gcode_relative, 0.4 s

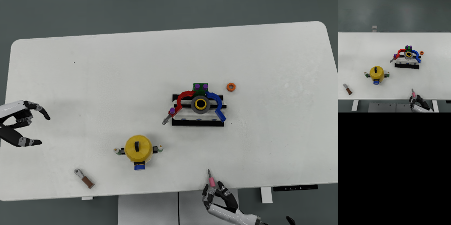R 224 -108 12, 75 16 -64, -22 98 -1, 30, tips -42 125 188, -45 174 205, -49 122 152, -69 128 142, -89 134 133. L 348 347 220, -23 -83 -51, 97 -14 -20, 60, tips 37 83 198, 40 175 210, 44 111 155, 65 115 148, 87 119 142. Camera 158 27 959, 30 0 -95, 0 -100 0

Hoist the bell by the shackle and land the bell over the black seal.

T1 G91 G1 X1.7 Y-0.1 Z-1.9 A0.4 B0.1 C-0.2 S35.4
T2 G91 G1 X0.0 Y0.0 Z0.0 A0.0 B0.0 C0.0 S63.3
